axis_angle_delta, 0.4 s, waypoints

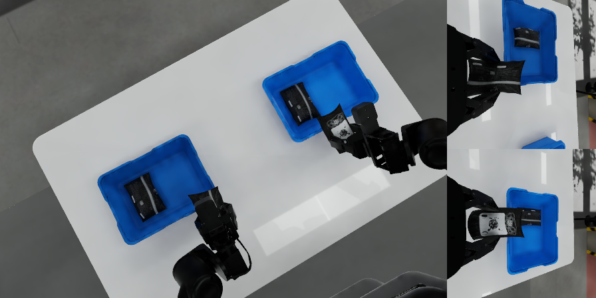R 375 -306 119, 44 -1 -90, -1 -100 0, 63. L 358 150 118, 44 -4 -90, -6 -100 1, 70. Camera 365 109 1167, 13 -7 -99, -48 -87 0

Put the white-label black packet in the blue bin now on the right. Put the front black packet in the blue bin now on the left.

right position: 12.7 -7.7 -0.3; rotation: 0.22 0.91 -0.34 2.3; gripper: 2.3
left position: 12.5 5.3 -0.6; rotation: 0.15 0.66 0.74 2.5; gripper: 3.0
